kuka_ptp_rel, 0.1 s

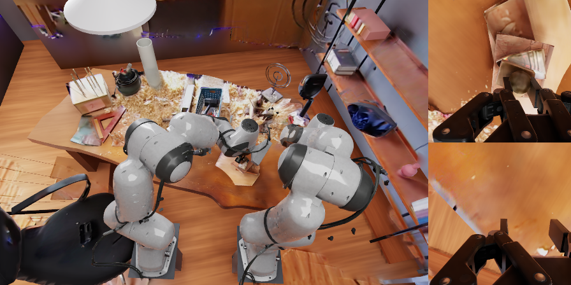R joints 0 -1 -27 -147 -1 146 26, 399 -439 121, 0 1 -100, 80 60 0, 56. L joints -21 17 -24 -129 17 149 -117, 402 -162 98, 9 -5 -99, -84 53 -10, 27. Camera -171 -5 1188, 52 0 -86, 4 -100 3

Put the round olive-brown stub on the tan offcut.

R: GRIP(56.1)
L: PTP_REL {A1 0.07, A2 -0.03, A3 -0.04, A4 0.01, A5 -0.12, A6 -0.02, A7 0.12}
L: GRIP(51.0)
